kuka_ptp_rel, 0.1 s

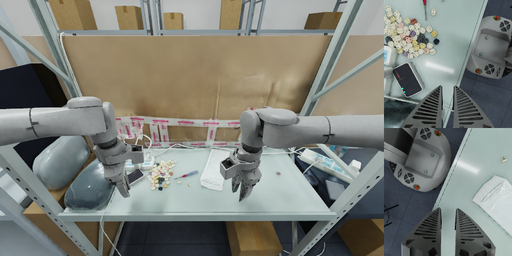R joints 30 -56 -96 -128 -4 -51 78, 419 -159 77, 0 0 -100, 93 37 0, 35. L joints -35 71 96 -128 -17 73 -64, 424 279 92, 0 0 -100, -96 -28 0, 25. Base. Camera 50 26 629, 84 0 -55, -1 -100 0

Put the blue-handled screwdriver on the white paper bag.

R: GRIP(34.8)
L: GRIP(25.7)
SET_base({forward 4.7, left 1.5, turn_left -0.02})
